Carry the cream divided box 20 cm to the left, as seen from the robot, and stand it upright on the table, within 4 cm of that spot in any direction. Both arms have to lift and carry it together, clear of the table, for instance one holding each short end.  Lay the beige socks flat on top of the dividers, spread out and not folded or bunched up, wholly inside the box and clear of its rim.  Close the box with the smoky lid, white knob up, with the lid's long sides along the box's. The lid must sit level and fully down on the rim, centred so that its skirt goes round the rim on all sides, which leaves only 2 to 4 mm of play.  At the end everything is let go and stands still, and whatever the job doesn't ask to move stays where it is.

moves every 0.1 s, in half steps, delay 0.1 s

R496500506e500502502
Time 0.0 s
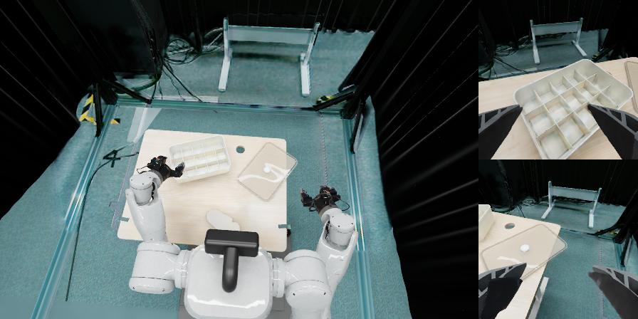C565 R581762338487557581599498517079e562753219 L432769374528560575594498466079e436761256

R483502521504498504500e501506512
R466502542507496510500e501510524
R447504559509494515500e502514536
R426504576511492519500e503516546
R407504589511490521500e505518558
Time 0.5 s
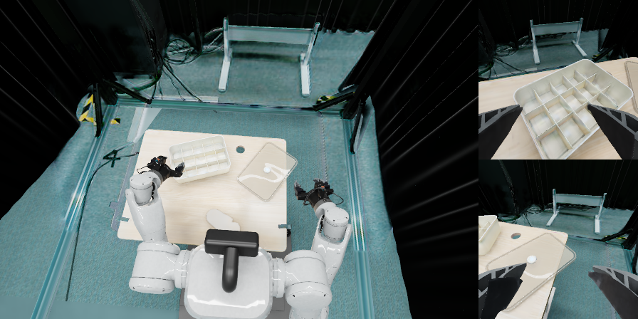C565 R571763350479549585598507520079e562755226 L432769374528560575594498466079e436761256

R391502594511488523500e504518566
R372502597509486523500e504516574
R361506592505486520500e504512578
R351508586503486518500e503508582
R345514575499486514500e503504584
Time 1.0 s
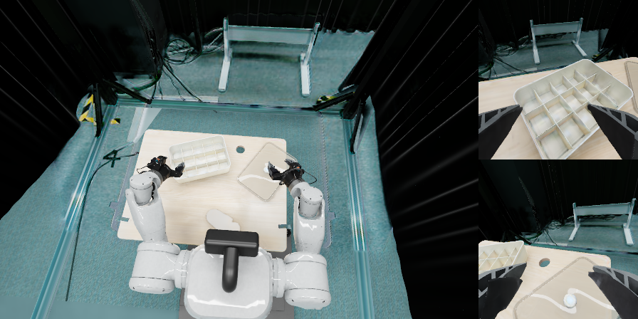C565 R539764374463538585592524530079e563758243 L432769374528560575594498466079e436761256

R346524561493488510500e505498586
R353534546490488503500e505492584
R366544532488488495500e503488582
R387552522487492489500e504484578
R407558513487494485500e504482572
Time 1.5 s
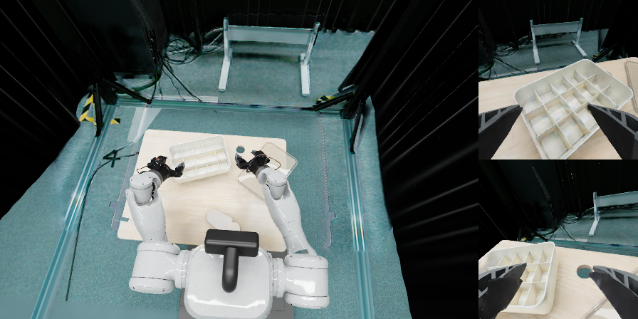C565 R504775385456545578589529534079e564757263 L432769374528560575594498466079e436761256

R430562506487496483500e504480564
R454562501487498481500e505480556
R474556501491500479500e503480546
R488546501493502482500e504482538
R494536500495500486500e502486528
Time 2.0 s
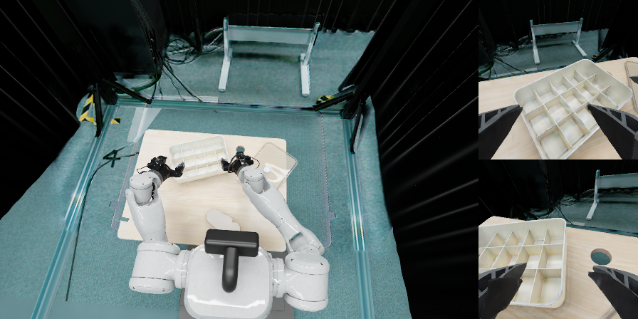C565 R493790385464559572593519531079e565753276 L432769374528560575594498466079e436761256

R500520500499500490500e501492516
R502510500e502496506
hold
hold
hold
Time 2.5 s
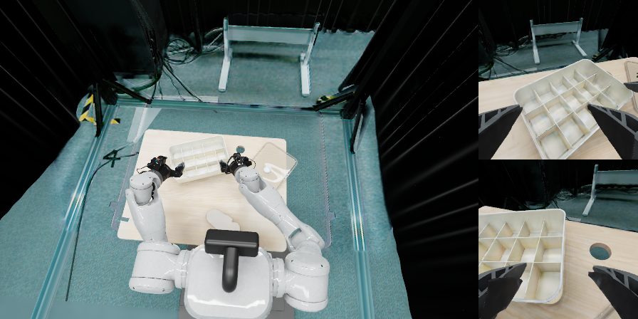C565 R493792385467561572594515531079e565751279 L432769374528560575594498466079e436761256

hold
L500498502e500500500
L504496508502500500500e496500502
L505492516506500500500e492498506
L509490525508500498500e488498507
L510486531508500498500e483498511
L512484537508500498500e481496515
L514482541510498499500e477496517
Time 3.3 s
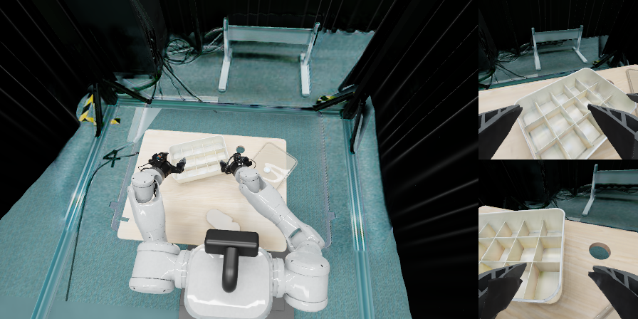C565 R493792385467561572594515531079e565751279 L434766381528555579594499467079e433760258

L514482543510498497500e475494517
L516486543508496494500e473492519
L511488545508494494500e473492519
L510494543506494494500e471490518
L504500540502490494500e469488520
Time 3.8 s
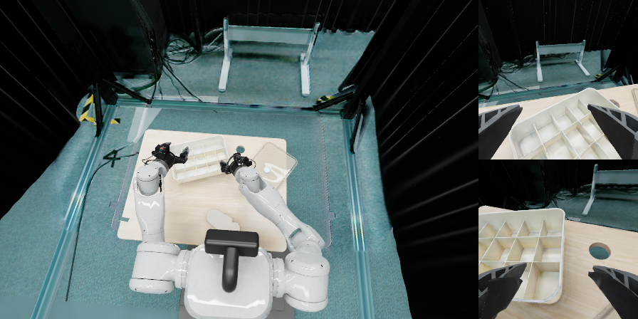C565 R493792385467561572594515531079e565751279 L436762392527546585596496472079e426758262

L500506536500488494500e469488520
L498514532496486492500e469486518
L490524528492484492500e469484518
L485532523490484495500e469484518
L479540517488482495500e469484518
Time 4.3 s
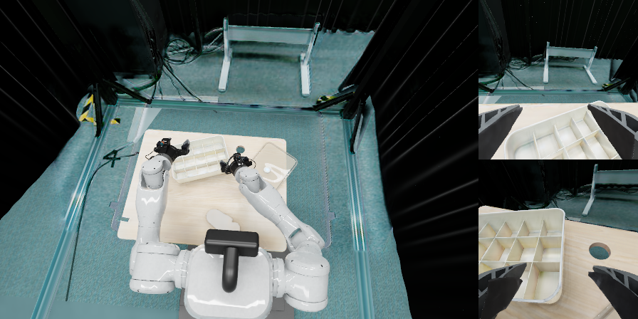C565 R493792385467561572594515531079e565751279 L434766400517548586598488487079e418754267

L475546511486480495500e471482516
L470552502482480499500e471482516
L466554496480480499500e473482515
L464552492480480501500e475484513
L463552486480482503500e477484511
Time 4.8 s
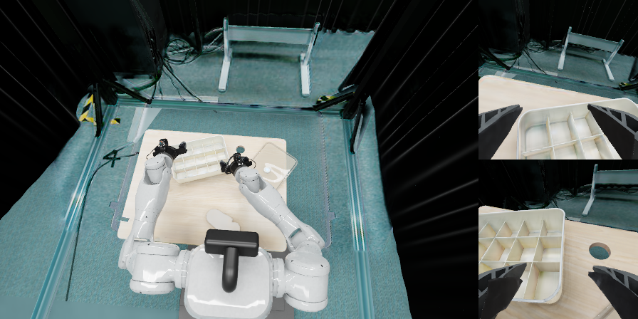C565 R493792385467561572594515531079e565751279 L425780400503561579598484509079e411750270

L465548482482484501500e479486509
L465544480484484501500e482486507
L469538480484486503500e486488507
L475530483486490503500e490490507
L481520487490494503500e492492504
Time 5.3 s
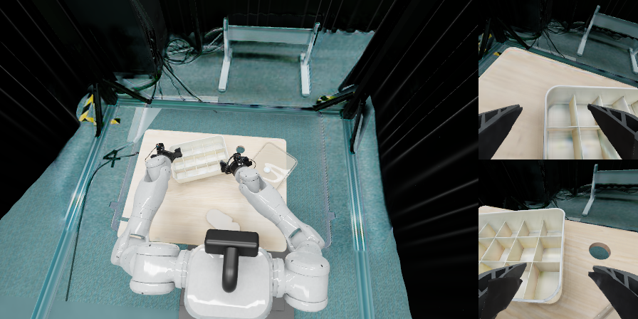C565 R493792385467561572594515531079e565751279 L417790395492572569596488524079e407747272

L488512491494496502500e494496502
L496506496e498498500
hold
hold
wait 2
R498518502500500500460 L499516510500500500460
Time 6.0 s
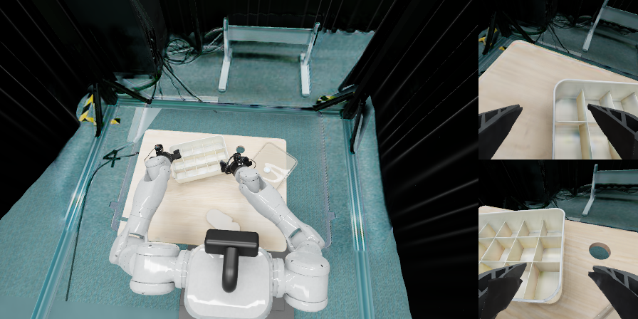C565 R493792385467561572594515531079e565751279 L416792394491574566596489526079e406746273

R494532506498500500460 L501530516500500500460
R492528502498500500463 L503524512500500500463
R492518504500500500483 L504520508500500500482
R494520504500498500494 L503520510500500500494
R494520504 L504520508
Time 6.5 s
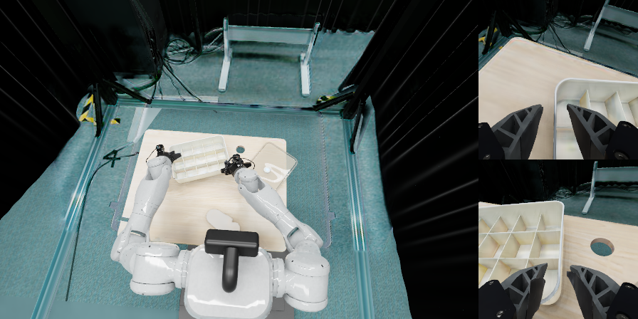C565 R492799386467562571594515531029e563751280 L416798397490574566596490526028e407746275

R496516504 L504514506e496494508
R494508502 L504508504e494494504
R494506502 L502506504
R494506504 L502508504
R496508504 L500508504
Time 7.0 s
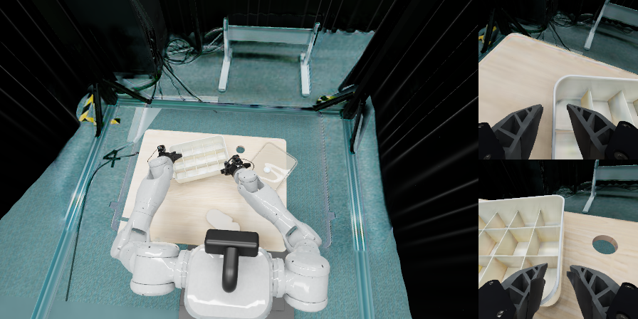C565 R492802387467562571594515531029e562751281 L416801397490574566596490526028e407746277

R496508504 L502510504
R494508502 L504510504
R496506500 L504506502
R498504498
R498504498 L504498502
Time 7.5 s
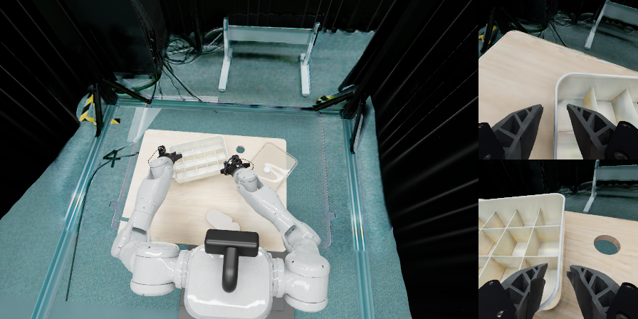C565 R491803388466561571594515531029e562751281 L416803398490574566596490526028e407746277

R498504498 L504498502
R498504498
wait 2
R500502498500500500471 L500500500500500500472
R500502498500500500471 L500500500500500500472
R504504500500502500484 L500500500500500500486
R500504498498500500487 L504500500
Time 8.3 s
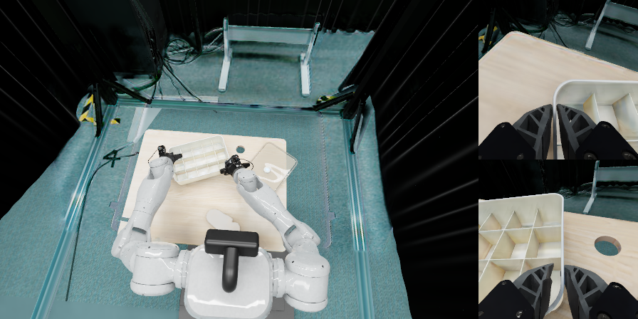C565 R491802388466561572594515531014e561751281 L415803398489574566596490526004e407746277

R500504498498500500487 L504500500
R500504498498500500487 L504500500
R500504498
R500504498
R500504498
R500504498
R500504498
R500504498
R500504498
R500504498
R500504496
R500504496
R500504498
R500504498
R500504496
R496492496 L498486500
